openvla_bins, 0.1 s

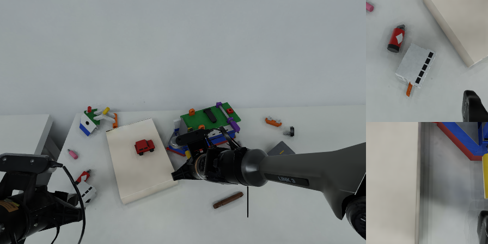R 29 125 635, -18 21 96, 93 -29 24, 0. L -218 147 431, 11 10 99, 99 7 -11, 14. Camera 585, -3 -68 -73

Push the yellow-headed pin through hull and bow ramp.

127 127 129 128 128 128 0 128 128 128 128 128 128 39
